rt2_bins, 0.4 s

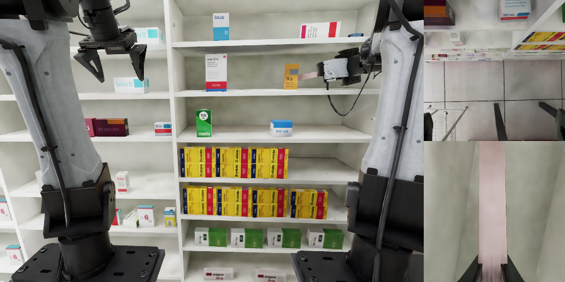R 512 -344 203, 93 35 -12, 6 19 98, 14. L 274 258 194, 44 -1 -90, 0 -100 1, 98. Camera -254 4 173, 96 6 -26, 6 -100 -2

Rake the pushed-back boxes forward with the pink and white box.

0 117 127 129 130 126 151 230 128 128 128 128 128 128 0
